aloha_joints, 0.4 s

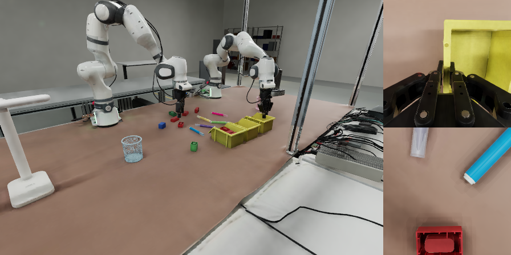R joints 23 10 18 -140 -7 150 8, 359 -192 76, 0 0 -100, 66 -76 0, 85. L joints -20 48 -7 -78 9 138 -25, 713 208 72, 14 -8 -99, -6 -100 7, 10. Camera 1295 -925 505, -69 61 -40, 66 75 0
[-0.344, 0.842, -0.125, -1.364, 0.153, 2.407, -0.438, 0.12, 0.408, 0.175, 0.318, -2.439, -0.125, 2.623, 0.145, 1.00]

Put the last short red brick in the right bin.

[-0.344, 0.842, -0.125, -1.364, 0.153, 2.407, -0.438, 0.01, 0.456, 0.329, 0.253, -2.405, -0.233, 2.731, 0.221, 1.00]
